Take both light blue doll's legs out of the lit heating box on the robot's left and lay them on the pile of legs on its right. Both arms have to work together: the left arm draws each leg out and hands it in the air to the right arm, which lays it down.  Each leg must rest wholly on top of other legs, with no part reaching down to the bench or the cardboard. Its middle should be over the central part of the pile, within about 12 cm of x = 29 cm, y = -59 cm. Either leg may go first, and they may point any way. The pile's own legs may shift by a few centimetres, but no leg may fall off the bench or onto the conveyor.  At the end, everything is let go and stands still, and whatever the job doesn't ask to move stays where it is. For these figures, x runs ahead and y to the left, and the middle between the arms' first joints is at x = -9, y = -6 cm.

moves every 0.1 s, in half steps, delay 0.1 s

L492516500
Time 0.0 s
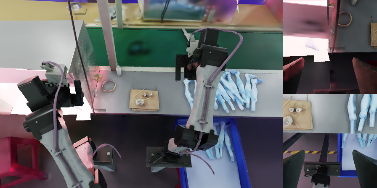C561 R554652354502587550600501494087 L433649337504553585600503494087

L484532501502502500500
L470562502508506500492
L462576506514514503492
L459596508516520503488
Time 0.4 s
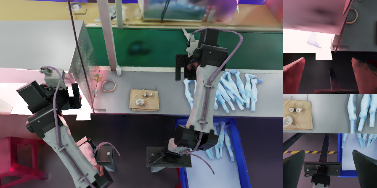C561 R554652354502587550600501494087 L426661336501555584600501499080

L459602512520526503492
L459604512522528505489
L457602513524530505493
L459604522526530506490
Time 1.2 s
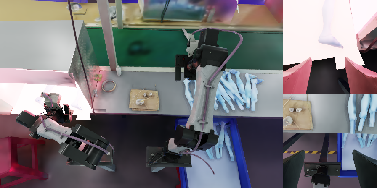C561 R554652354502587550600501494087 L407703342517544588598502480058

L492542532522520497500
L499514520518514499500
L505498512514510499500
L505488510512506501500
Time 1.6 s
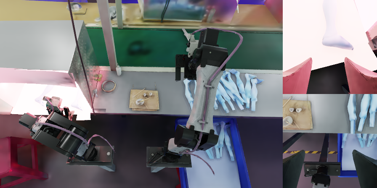C561 R554652354502587550600501494087 L406710345523539589597502474058

L504488508510504499500
L506488506510504499500
L506490506508504498500
L504492504506502498500
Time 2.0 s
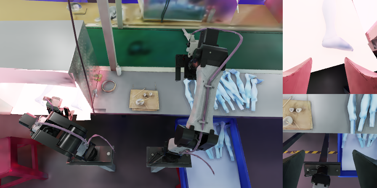C561 R554652354502587550600501494087 L406709345524537590596503473058

L502496504
hold
hold
hold
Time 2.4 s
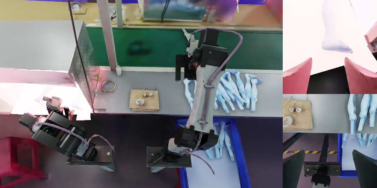C561 R554652354502587550600501494087 L406708346525535590596504472058

hold
L505500514496500500500
L508498529494500500500
L519498549488498499500
L522498561480494499500
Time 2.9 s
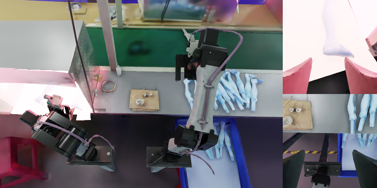C561 R554652354502587550600501494087 L407708351527535590595507469058

L517498545480490495500
L506510540480486497500
L497512546484486501500
L496514538486488501500
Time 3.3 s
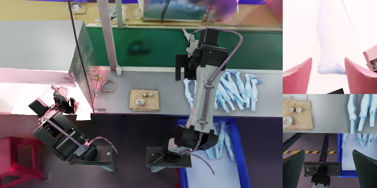C561 R554652354502587550600501494087 L413708360528541587594504468058

L490522529486488501500
L484520529490488503500
L486520529492490506500
L487514523494492506500
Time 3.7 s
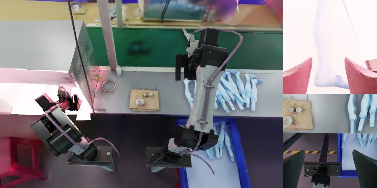C561 R554652354502587550600501494087 L414713364527545585595501469058

L485512519496492506500
L485510519498494506500
L487512517496494506500
L489512515496494504500
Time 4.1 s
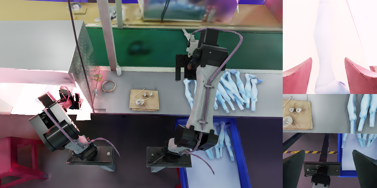C561 R554652354502587550600501494087 L414716366526546585595501470058

L489510517498494506500
L489510517498494506500
L489508511496494504500
L490504507496494504500
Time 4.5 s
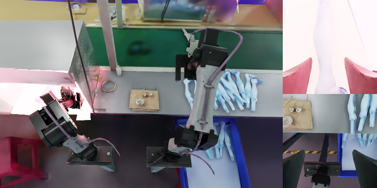C561 R554652354502587550600501494087 L414717367526546585595501470058

L488500505498494504500
L488500505498494504500
L488500505498496506500
L488500505498496506500
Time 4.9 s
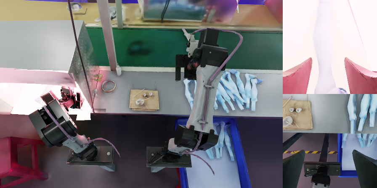C561 R554652354502587550600501494087 L414717367526546585596501471058

L488500505498496506500
L488500505498496504500
L488500503
L492500504
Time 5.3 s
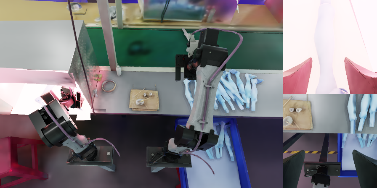C561 R554652354502587550600501494087 L413718368524548585596502472058

L496500502
hold
hold
hold
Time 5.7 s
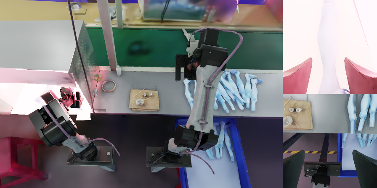C561 R554652354502587550600501494087 L413718368523548585596503472058

hold
L502498500500500500460
L502498500500500500460
L502500500500500500460
L502498500500502500476
